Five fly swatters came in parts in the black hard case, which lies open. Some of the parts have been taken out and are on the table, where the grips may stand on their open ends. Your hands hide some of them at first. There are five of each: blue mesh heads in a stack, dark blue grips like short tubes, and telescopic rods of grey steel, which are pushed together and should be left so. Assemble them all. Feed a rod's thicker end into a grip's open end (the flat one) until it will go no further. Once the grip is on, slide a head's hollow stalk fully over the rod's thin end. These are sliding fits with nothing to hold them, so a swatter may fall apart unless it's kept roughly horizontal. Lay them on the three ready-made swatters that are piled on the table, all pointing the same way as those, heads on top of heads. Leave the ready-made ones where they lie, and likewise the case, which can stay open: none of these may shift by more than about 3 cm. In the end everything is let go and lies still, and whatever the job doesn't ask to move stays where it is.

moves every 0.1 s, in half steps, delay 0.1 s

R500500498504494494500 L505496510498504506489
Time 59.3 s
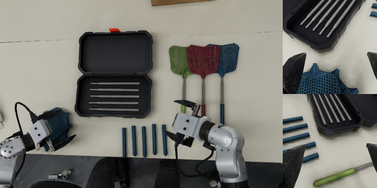C573 R484698282422549538535485593082e522675215 L407702281570554546548512413082e370676211

R498498496505488490500 L509494522497510514489
R496498492511476479488 L516490535493518524474
R495496490515470475488 L520490541490522531479
R497498490517466471485 L518494545486522535471
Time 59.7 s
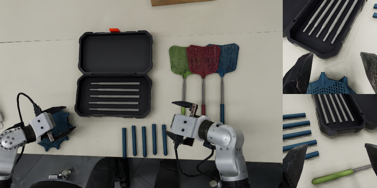C573 R483697281422554533526480594075e523674216 L410699286569560541539517409059e369674219

R497498488517466471491 L516498543484522537481
R497498488517466471488 L518506545484522537480
R495498488517466471491 L521510549484522539488
R495496490517468471487 L527520553484520537483
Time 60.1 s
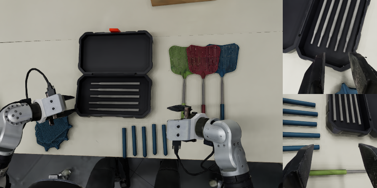C573 R483697279426564523502468595059e525671219 L416695295560575527520519404028e370668239

R495496490517468473491 L531526556486518537489
R498498492511476479495 L520526541489512529494
R498498492511478481491e511472513 L520524545491512528500
R500498492511476479492e513466513 L527518553493514528500
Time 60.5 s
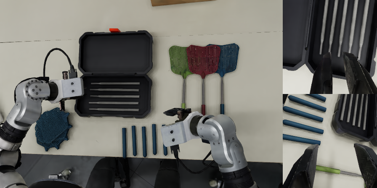C573 R482696278433572516481462590047e526669222 L423698304548586515505515401015e379664254

R498496494511478481495 L531512552495514524500
R494496492513474481494 L516528539497508520500
R496498492515472475494 L514538529499504514500
R497500490517468471493 L511524519500502508500e525492515
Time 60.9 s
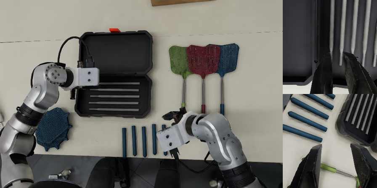C573 R482696277440579512464459584038e527664224 L429703311538592508496511401015e389662263

R497502488517466471495e507468516 L503504516e509486510
R499508486517466471493e507466514 L499492510
R499510484517466471495 L502490508
R495514482517466473494 L502486508
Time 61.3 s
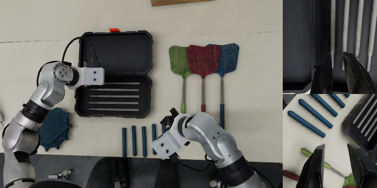C573 R482696275452587509441460570029e528660227 L429707312535593507495510401015e392662264

R497516484517466471500 L503486510
R499518484516466469500 L500490506
R499520484516466469500e501482514 L500494504
R497520484517466471500e501482512 L502496502
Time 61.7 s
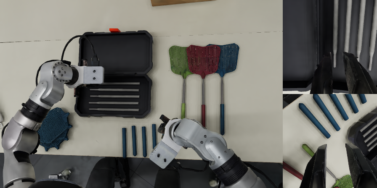C573 R480698272465593509422466552025e528659229 L429706313535593509495511401015e392661264

R499522482517466471500
R497522480517466471500
R499522482517466471500
R497520484518466471500
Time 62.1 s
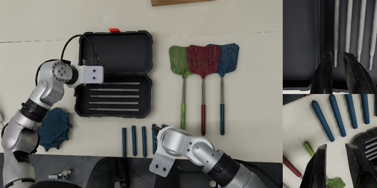C573 R480701269479597513408476531025e528657232 L429705313536593509495512401015e392661264

R497520486518468471500e493498520
R497518486517468471500e493496522
R501520486513472473500 Le496490500
R501518486509480480500 Le496488500
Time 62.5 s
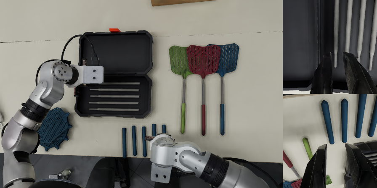C573 R478704267492598520401490509025e526658235 L430705313536593509495512401015e392661265

R502516494507486486500
R502516500507490490500 L498504498
R502518502505490490500e497494512
R502518502505490490500e497490512
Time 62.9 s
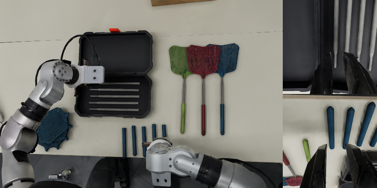C573 R478707265498597524400498500025e525660237 L430705313536593509495511401015e392659265

R502512500504494494500
R502510496
hold
hold
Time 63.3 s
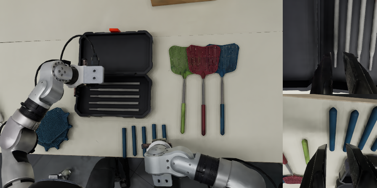C573 R478708265500597526400501496025e525659238 L429705313536593509495511401015e392659265

hold
hold
hold
hold
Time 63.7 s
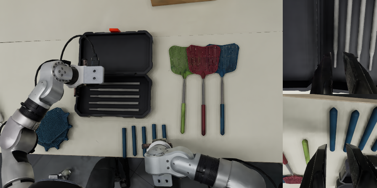C573 R478708265500597526400501496025e525659238 L429705313536593509495511401015e392659265

R502516500 L506518502
R502534502 L514536503
R502544502 L516544503
R502544504 L512542503
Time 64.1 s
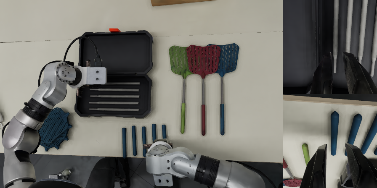C573 R479712265500597526400501497025e525660237 L432709313537593508495511401015e393661265

R502536502 L506534506
R500528502 L506530504
R498522500 L504526504
R498522500 L502524502
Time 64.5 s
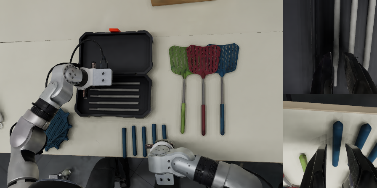C573 R479718265501597526400502497025e524663236 L434714313537593509495511401015e396663265

R498514500 L500514502
R498506500e498494508 L498506500
Re498492508
hold
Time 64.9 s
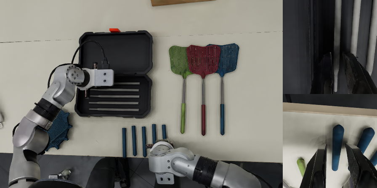C573 R479720266501596527400502496025e524664236 L434716314537593509495511401015e397664265

R500502496496500500476 L498502500502500502485
R500502496496500500476 L498502500502500502485
R502502496498500498489 L498502500500500502494
R502502498498500498490 L498502500500500502494
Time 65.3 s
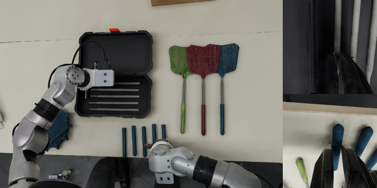C573 R478720266500596526400501497012e524663237 L434716314537593509495512401007e397664265

R502500498498500498490 L498502500500500500494
hold
R502476500 L496490498
R500452502 L494480496
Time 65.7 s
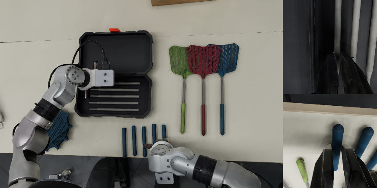C573 R479720266501597525400502497012e524663238 L434716314536593509495512401007e397664265

R495426514504496498490 L496466494
R491414524508492498490 L500458494
R491420524508488496490 L502454498
R494430534511482487490 L498440500504502496494
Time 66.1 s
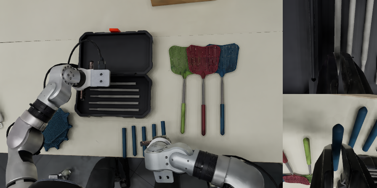C573 R479708268504596527400506494012e524657241 L431712313534594509495512401007e394662265

R492438546515474479490 L494428498506502496494
R493440556519470475490e473454552 L482420505514504495494
R497444556519470473490e472446546 L480422507518506493494
R501450554517470471490 L475426513524508493494
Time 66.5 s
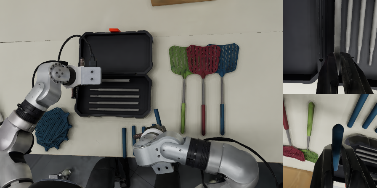C573 R478696276511592538404520479012e520651248 L427702313534593513495516401007e389658263

R499456552515470473490 L475428515528510491494
R495456554517470473490 L475430517530512490494
R493456556519470473490e469456528 L475434517530512490494
R491464555519470473490e469456526 L479436519528512493494
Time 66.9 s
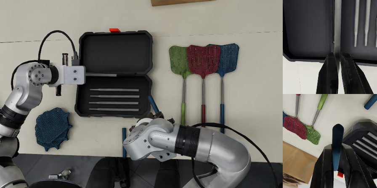C573 R477688285518585549415538464012e515644254 L420691316536590525491531405007e382654260

R491472553521470473490 L483438523528510493494
R489478551521470473490 L491444526530510490494
R487476553523468473490 L496448530530508490494
R485474555523468473490e471470516 L504454532530508492494
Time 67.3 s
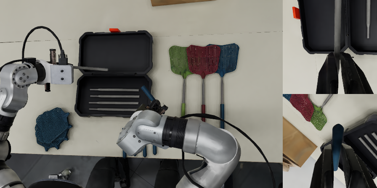C573 R475685293521576561431556454012e510639258 L417683319540584536486545412007e378652257

R485474555525468473490e471466514 L510458534530508492494
R487476555525468473490 L520464531530508494493
R487482553523468473490 L531466524528508493493
R485476551523470475490 L538480508518504495494
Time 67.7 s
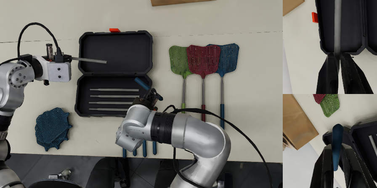C573 R473683300520566573451571449012e505636261 L418678324544576547484558420007e378652257

R484472547521474479490 L538486496510502495494
R486472541519478483490e486484505 L534492490506500496494
R488472537517482487490e488484503 L526496491
R488476531516486491490 L522496493
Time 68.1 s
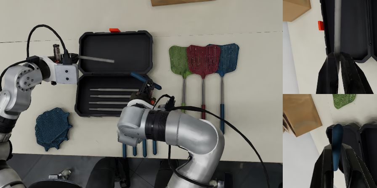C573 R471681306517557581469581450012e503636262 L424677323546573550483563424007e379653257

R487480525514488493490 L520494495
R489480521512492495490 L514494497
R491482515508494500490 L514494497
R491484511506498502490 L514494497
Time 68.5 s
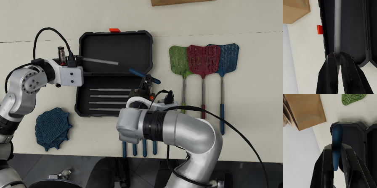C573 R470680308515553584476584451012e502635263 L427678322546573550483563424007e379654258

R493484510506498502490 L516496495
R492484508506498502490 L512496497
R492484508506498504490 L506494500
R492484508506500504490 L504492502
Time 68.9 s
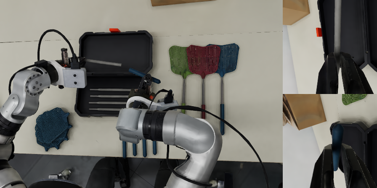C573 R470680309514552584477584452012e502635263 L428678321546573550483563424007e379654258

R494488506 L502492502
R496494504 L502492502
L502492502
L502490502
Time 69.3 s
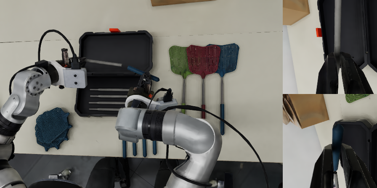C573 R470679310514550585477585453012e502635263 L429678321546573551483563424007e379654258

L502492502
L502496502
hold
hold
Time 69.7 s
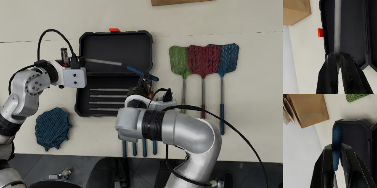C573 R469679310514550585476585454012e502635263 L429678321547572551484564425007e379654258

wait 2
L510502495
L522506491
L521506489
L514508491
L506506494
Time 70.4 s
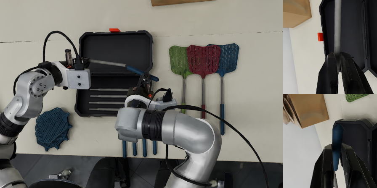C573 R469679310514550585476585454012e502635263 L432678320547572551484564425007e380655258

L506504494
L506504494
L504504496
L504504496
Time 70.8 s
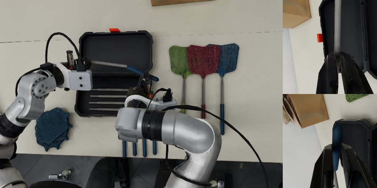C573 R469679310514550585476585454012e502635263 L433678319547572551485564425007e380655258

L504504494
L506504494
L506504492
L508504492
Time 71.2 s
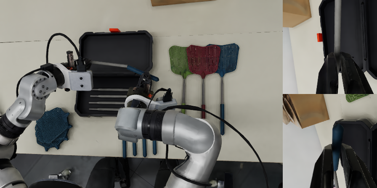C573 R469679310514550585476585454012e502635263 L433678319546572552485564425007e380655259

L508504492
L510504497498510502493
L514504501498514502493
L516504507498522500493
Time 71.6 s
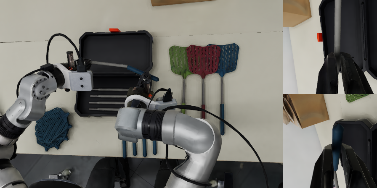C573 R469679310514550585476585454012e502635263 L433678319547572552485564425007e380655259

L519504511500526500493
L521502513500526500493
L520502509500524500493
L520502507500522500493
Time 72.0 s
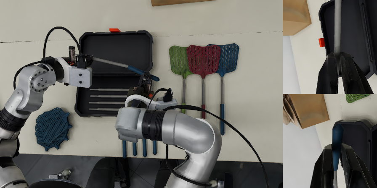C573 R470679310514550585476585454012e502635263 L434678322552572546476564427007e382655260

L520502505500522500493
L522502505500522500493
L522502503498522500493
L520502499498516500493
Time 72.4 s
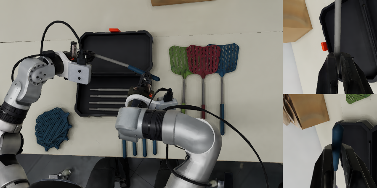C573 R470679310515550585476585454012e502635263 L435678324556572541470564429007e385654262

L518502493500510500493
L518502491500508500493
L518502491500508500493
L518502491498508500493
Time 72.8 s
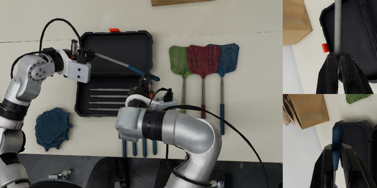C573 R470679310515550585476585454012e502635263 L435678325556572540467564430007e387654263

L518502491500506500493
L516502491500506500493
L516502491500506498493
L512502491498506498493
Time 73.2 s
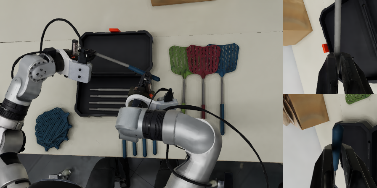C573 R470679310515551585476585453012e502635263 L436678325556572540467564430007e387654263

L512500491498506498493
L512502491498506498493
L512502491
L512500491
L512500491
L512500491
L512500493
L512500491
L512502491
L500500500
L488500507
